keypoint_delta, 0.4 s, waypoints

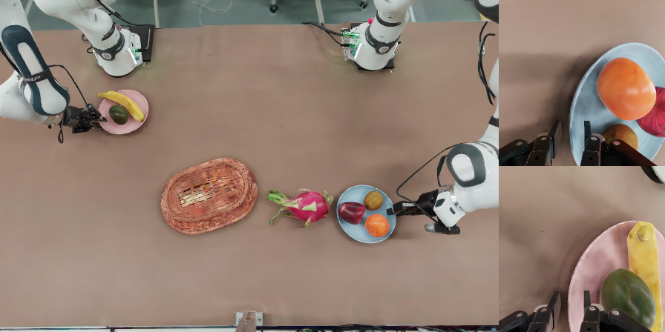R -596 1019 565, 40 87 28, 72 -49 49, 26. L 463 1020 211, -49 87 -1, -87 -49 -1, 26. Camera 1045, -2 94 35, 100 2 0

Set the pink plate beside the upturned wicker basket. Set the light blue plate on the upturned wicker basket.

R499499496504498502497502497 L501500498496498499503503500
